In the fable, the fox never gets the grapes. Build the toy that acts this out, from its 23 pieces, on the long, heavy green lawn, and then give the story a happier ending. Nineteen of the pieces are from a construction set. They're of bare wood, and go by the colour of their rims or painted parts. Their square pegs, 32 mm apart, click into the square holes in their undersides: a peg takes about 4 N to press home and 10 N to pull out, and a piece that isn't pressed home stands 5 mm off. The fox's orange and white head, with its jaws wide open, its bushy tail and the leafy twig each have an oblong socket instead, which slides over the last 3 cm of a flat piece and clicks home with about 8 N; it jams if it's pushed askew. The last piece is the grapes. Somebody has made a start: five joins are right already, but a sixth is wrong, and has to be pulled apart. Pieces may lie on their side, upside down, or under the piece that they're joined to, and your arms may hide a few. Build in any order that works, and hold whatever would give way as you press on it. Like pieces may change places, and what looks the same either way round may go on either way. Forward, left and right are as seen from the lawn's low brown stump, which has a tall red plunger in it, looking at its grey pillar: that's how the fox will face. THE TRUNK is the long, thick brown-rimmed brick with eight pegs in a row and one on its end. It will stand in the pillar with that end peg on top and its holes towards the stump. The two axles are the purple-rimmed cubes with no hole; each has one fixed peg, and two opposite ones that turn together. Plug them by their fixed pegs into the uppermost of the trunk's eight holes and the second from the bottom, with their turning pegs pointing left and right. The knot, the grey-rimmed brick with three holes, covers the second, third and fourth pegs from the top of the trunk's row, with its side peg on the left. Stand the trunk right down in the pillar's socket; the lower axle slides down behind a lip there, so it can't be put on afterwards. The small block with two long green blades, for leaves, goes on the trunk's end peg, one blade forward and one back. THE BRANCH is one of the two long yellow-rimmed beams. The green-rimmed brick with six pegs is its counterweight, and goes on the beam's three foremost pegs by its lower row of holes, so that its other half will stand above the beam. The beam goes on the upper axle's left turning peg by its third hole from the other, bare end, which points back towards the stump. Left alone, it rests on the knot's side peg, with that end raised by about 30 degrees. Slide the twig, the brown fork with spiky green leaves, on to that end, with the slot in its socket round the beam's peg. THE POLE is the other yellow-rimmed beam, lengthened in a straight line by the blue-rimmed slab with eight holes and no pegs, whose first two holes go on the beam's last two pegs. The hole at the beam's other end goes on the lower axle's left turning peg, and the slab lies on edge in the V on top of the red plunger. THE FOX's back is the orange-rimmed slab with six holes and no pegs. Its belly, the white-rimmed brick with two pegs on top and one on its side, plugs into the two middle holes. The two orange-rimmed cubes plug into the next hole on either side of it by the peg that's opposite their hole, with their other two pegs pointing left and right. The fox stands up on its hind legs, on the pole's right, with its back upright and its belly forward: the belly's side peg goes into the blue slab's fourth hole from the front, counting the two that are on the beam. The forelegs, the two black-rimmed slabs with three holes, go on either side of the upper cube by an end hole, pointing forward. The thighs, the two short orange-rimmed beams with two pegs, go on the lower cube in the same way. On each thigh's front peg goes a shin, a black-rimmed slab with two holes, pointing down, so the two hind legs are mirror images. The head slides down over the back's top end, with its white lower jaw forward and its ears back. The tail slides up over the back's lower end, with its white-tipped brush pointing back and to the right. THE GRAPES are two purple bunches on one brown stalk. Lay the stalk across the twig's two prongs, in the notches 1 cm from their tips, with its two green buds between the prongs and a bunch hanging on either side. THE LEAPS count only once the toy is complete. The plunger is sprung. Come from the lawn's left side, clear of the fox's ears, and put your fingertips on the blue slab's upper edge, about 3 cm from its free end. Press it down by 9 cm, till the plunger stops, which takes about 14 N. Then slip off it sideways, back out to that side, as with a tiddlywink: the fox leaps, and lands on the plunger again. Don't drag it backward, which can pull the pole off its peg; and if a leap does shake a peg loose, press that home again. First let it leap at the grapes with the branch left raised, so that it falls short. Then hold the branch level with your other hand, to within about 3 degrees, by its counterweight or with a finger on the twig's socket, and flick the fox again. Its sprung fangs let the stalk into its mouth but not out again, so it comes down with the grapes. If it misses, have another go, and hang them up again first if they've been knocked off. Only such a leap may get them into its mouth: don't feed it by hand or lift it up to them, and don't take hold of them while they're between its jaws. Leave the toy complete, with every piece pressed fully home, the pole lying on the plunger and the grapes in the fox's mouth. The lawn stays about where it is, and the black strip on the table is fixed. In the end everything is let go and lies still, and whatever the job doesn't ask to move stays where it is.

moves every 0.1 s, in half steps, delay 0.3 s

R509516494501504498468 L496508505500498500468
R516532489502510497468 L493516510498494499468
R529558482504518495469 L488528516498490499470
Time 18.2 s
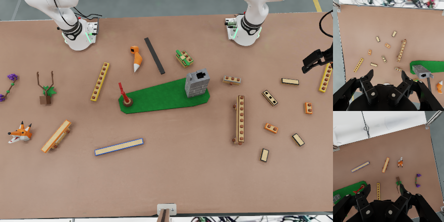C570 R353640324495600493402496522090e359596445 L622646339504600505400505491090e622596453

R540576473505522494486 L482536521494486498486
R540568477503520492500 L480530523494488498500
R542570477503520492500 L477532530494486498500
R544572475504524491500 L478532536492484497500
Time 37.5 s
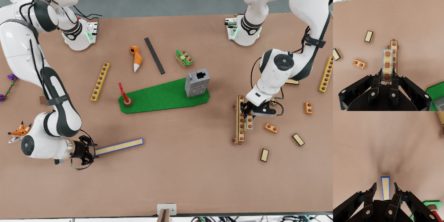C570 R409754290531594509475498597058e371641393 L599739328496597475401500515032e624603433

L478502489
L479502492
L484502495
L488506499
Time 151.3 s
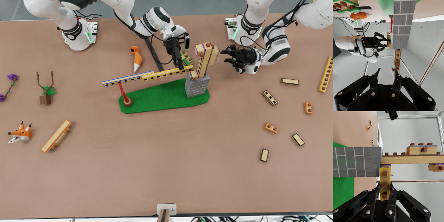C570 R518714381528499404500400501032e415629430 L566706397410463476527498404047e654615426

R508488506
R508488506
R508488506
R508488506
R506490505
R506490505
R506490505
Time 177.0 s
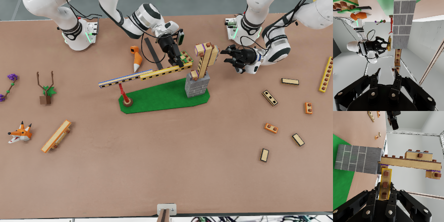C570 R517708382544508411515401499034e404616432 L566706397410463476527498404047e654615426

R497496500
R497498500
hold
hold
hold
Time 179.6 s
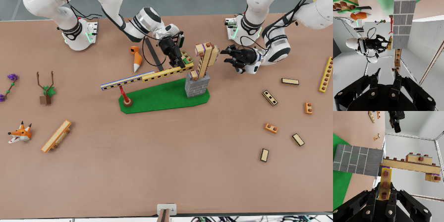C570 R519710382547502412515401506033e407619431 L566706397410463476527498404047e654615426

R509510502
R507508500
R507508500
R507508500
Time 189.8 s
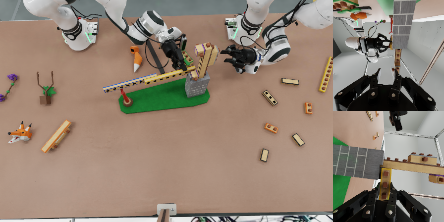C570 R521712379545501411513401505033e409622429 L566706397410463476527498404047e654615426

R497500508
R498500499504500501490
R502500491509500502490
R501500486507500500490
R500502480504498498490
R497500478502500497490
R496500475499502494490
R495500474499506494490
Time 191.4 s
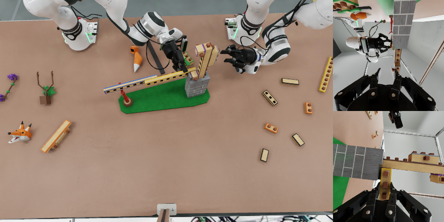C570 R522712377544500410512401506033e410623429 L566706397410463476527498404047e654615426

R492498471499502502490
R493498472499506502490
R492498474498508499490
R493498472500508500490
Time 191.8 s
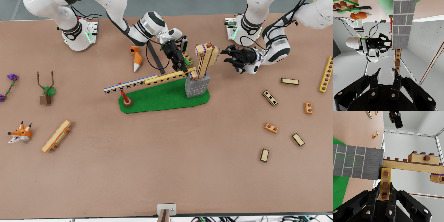C570 R522712377544500410512401505033e410623429 L566706397410463476527498404047e654615426

R493498472503506500490
R493498480
R494500485503502500490
R494500491
R497500498504500501490
R498502503
R498502506
R498502506
R498502506
R498502506
R498502506
R498502506
R498502506
R498502506
R498502506
R498502506
R498502506
R498502506
R498502506
R498502506
R498502506504498498490
R498504506505498496490
R498504506506498492490
R498506506507498490490
R498506506507498488490
R498506506507498488490
R498506506504498491490
R499504504503498492490
R498504503504498495490
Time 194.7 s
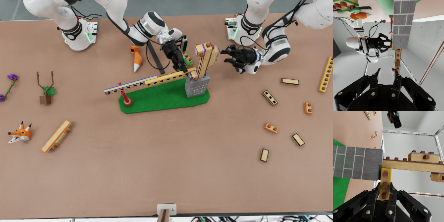C570 R522713377544501410509400504033e410623429 L566706397410463476527498404047e654615426

R498504503
R499504504
R498504503
R498504503
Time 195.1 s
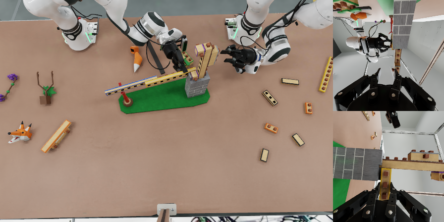C570 R522713377545501410507400503033e410623429 L566706397410463476527498404047e654615426

R499504504
R498504503
R498504503
R498504503
R498504503
R499504504
R498504503
R498502503
R498502503
R496502505501498498515
R496502505501498498515
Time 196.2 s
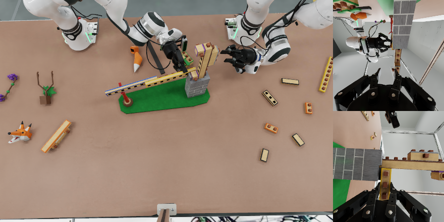C570 R522713377545501410506400502033e410623429 L566706397410463476527498404047e654615426

R496502505501498498515
R498502503501500498509
R498500503
R498500503
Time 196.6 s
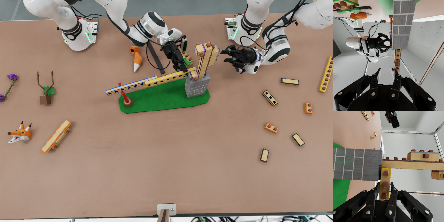C570 R522713377545501411506400502043e410623429 L566706397410463476527498404047e654615426

R498498503
R498498503
R498498503
R498498503
R498498503
R498498503
R498498503
R498498503
R496498502
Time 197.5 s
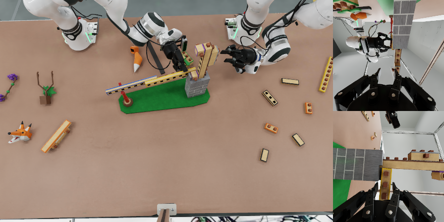C570 R522713377545501411506400502048e410624429 L566706397410463476527498404047e654615426

R496500499
R496500499
R494500498
R494500498
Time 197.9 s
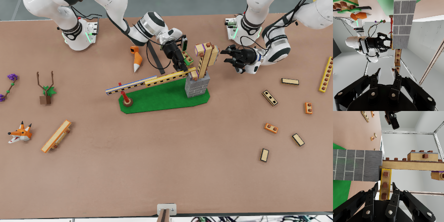C570 R522713378545501411505400502048e410624429 L566706397410463476527498404047e654615426

R494500498
R494500498
R494500498
R494498498
R496498499
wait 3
R490496517 L495502504500506497500
R482494534 L491506506499514494500
R475480556508500496500 L485510514498522489500
R469466572513500492500 L477514520495532484500
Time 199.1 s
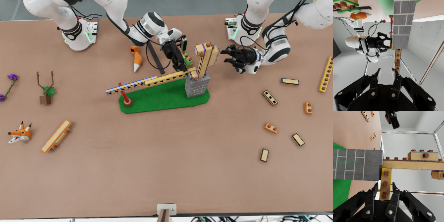C570 R522713378545501411505400502048e410623429 L566706397410463476527498404047e653615426

R470460557512502494500 L478512523494532485500
R472438551517502490540 L475512526492536481500
R474426548525504486540 L473514532491540478500
R480432540528504486540 L474514531492538477500
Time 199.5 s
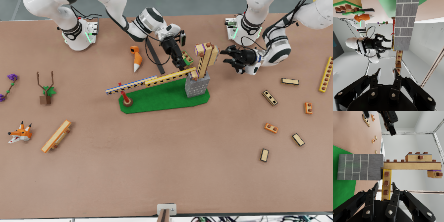C570 R521713386546503411503400498048e409621430 L565707397408465481521498402047e652615426

R483426547533504482527 L474516535490542473500
R482426554537506480515 L473520542488544469500
R485442544530504483500 L478516536490538473500
R486456549532506481500 L479518539490540470500
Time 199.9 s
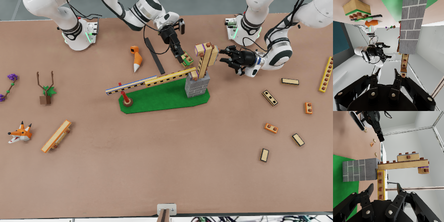C570 R519704393544510411495401487081e403614436 L562708400404472495507495400047e648612427

R485476554537508477500 L479520544489542467500
R487500560542512474500 L480522550487546460500
R491510566544512471500 L479522552485546459500
R493518567544514471500 L479522554483546455500
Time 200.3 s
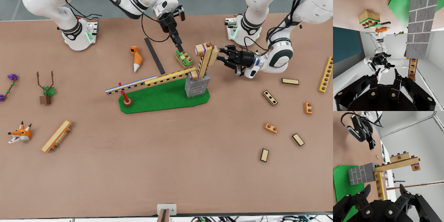C570 R518697401543520412485405471090e397607442 L559710405402483512490492401047e641607430

R494524565546516469500 L481522556483544452500
R494522565546518469500 L484522558480542450500
R497520565546518469500 L487522560478542449500
R498520563544520471500 L491524563478538449500
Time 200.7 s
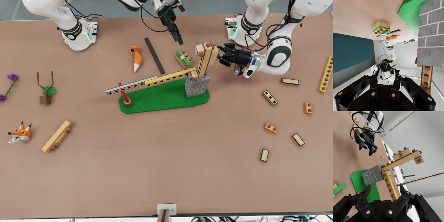C570 R516700410542533415470417453090e395605445 L555713411405501531469492405047e632602437

R501518563543520469500 L491526566477536448500
R501520563543522469500 L490530560474534448500
R504524565544522468500 L489532554471532448500
R503544562544522471500 L488532543470530450500
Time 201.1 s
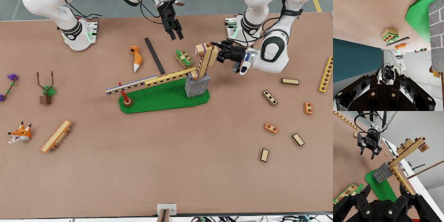C570 R515705420539545420453434441090e394605446 L552715418414523546451494413047e621597449

R505562561542522474500 L488530536470528453500
R506562549534518481500 L494524525474522461500
R509574549533518482500 L493522520476520465500
R512582551533516482500 L492522517475518466500
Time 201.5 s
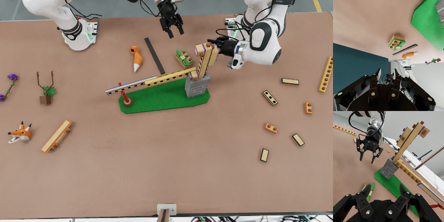C570 R514710428539553425438455436090e395605446 L548719426429546553439497421047e611595465

R513586552533516482500 L491524516477518468500
R516590552532516481500 L488522516475518466500e486512572
R520592550530514480500 L486520515472518467500
R524592548530514480500 L485518514472518467500
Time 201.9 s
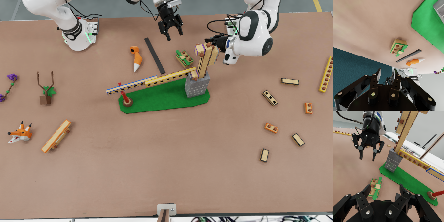C570 R512719433537560429429469437090e398607443 L546721428440560553433500425047e606596476

R529596542527514480500 L479518514466520465500
R535598533526514482500 L475518514463520463500
R535572526520508487500 L480510507469518472500
R540560513514504491500 L475508506466518469500
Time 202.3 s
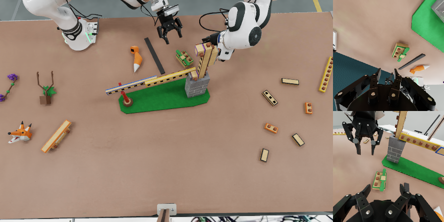C570 R511734439537567435420487441090e404614438 L543726432455575549429503430047e603598486

R544550501510502493500 L474512505461518469500
R540532500506500495500 L460518500457518468500
R535520503505500496500 L448520493454520468500
R530510510 L439520482454520471500
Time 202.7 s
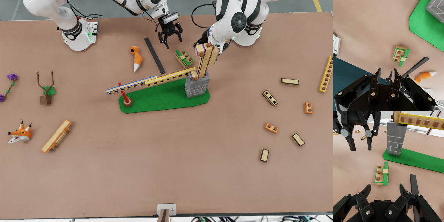C570 R512745441537570439417496445090e410620433 L540729434470587540425504434047e602601497

R526502512 L433520470458518473500
R524500511 L433522460461516479500
R524500511 L438520456468514483500
R523500510 L447512461475512486500
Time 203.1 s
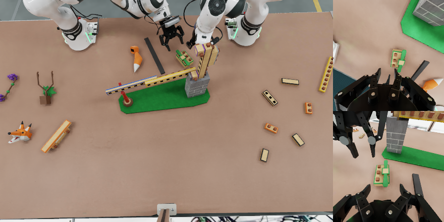C570 R513748440536571440416497446090e411623432 L534734434487597522421503438047e599605504

R523500510 L457512468480512490500
R523500510 L462512474485510494500
R523500510 L466512479486510495500
R523500510 L469508484488508496500
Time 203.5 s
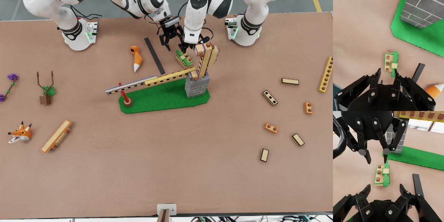C570 R514748440536571440416497446090e412623432 L527739430496600508419501441047e592608505

R520502507 L471504486490508497500
R514502505 L471504488491508498500
R508502503 L471504488491508498500
R503502502 L470506490493506500500
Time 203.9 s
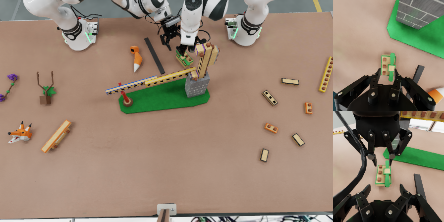C570 R515748441537571440416498446090e412623432 L526743428499600504418501443047e587610504

L469502492493506500500
L469496492494506501500
L468490493494506501500
L469488494495506504500
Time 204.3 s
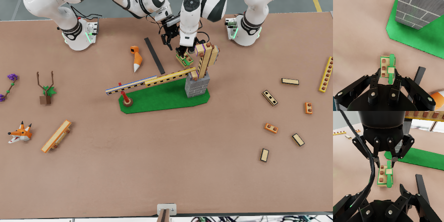C570 R516748441538571440416499445090e413623433 L526745427500600502418502443047e585611504

L469488494495506504500
L471488496495506504500
L470488497496506502500
L470488497496506502500
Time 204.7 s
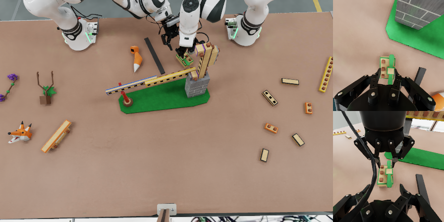C570 R516748441538571440416499445090e413624433 L526746427501600502418502443047e584612504

L470488497496506502500
L470488497496506502500
L470488497496506502500
L475490496496504502500
L485494496
L495496496
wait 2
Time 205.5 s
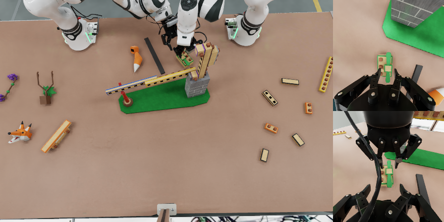C570 R516748441538571441416499445090e413624433 L522745427499600501417500445047e584612504

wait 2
R506508495
R512514491
R516526482
R520536477502500501500
R522542474
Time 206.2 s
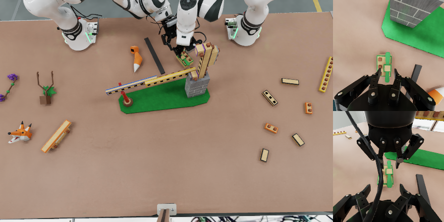C570 R517748441538571440416499445090e413624433 L522745426499600500417500445047e584612505

R524542475
R521538478
R519530484
R516524489
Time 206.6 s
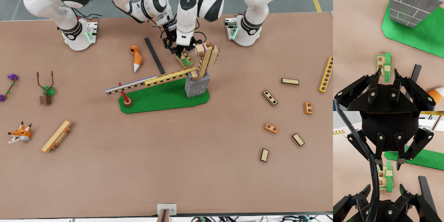C570 R519753437538571440416499445090e415627431 L522745426499600500417500445047e584612505

R514518491
R512514491
R512512491
R510514490
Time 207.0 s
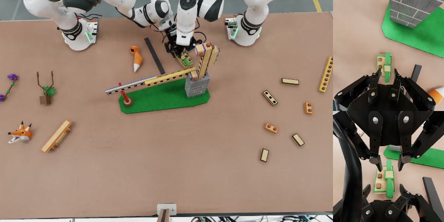C570 R521757434538571441416500446090e417631429 L522745426500600500416500445047e584612505

R509512492
R506510495
R504506498
hold
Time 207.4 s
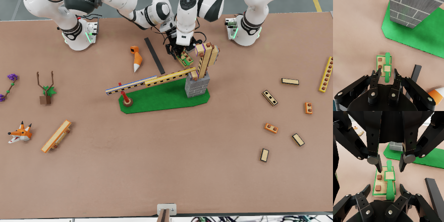C570 R523759433538571441416500446090e418633428 L522744426500600500417500445047e584612505

hold
hold
hold
R503500500499498502460
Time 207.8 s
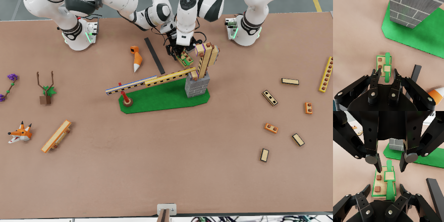C570 R523760432538571441416500446090e418634428 L522744426500600500417500445047e584612505

R501500498500498503460
R500500500500498503460
R500500500500498503460
R498500499499498502460
R498500499499498502460
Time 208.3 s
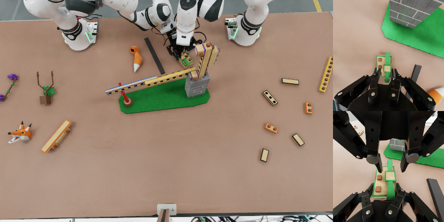C570 R523760432538571441416500445068e419634428 L522744426500600500417500445047e584612505

R498500499499498502460
hold
hold
hold
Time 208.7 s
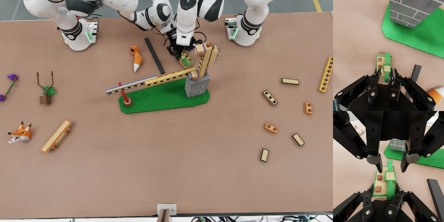C570 R524760432538571441416499445064e419634428 L522744426500600500417500445047e584612505

hold
hold
hold
hold
hold
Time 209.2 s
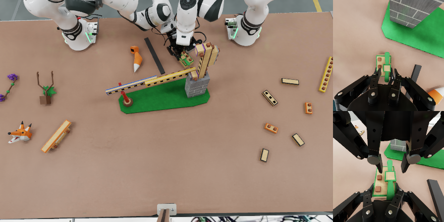C570 R524760432538571441417499444064e419634428 L522744426500600500416499445047e584612505

L503510502
L505518504
L506528505499500502500
L506534505
L506538502
L503536500
L498534499
L497532498
L497526498
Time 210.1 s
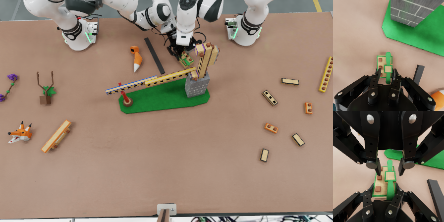C570 R524760432538571441417499444064e419634428 L523747427501600499416500446047e583613505

L495524496
L495524496
L495522496
L495518496
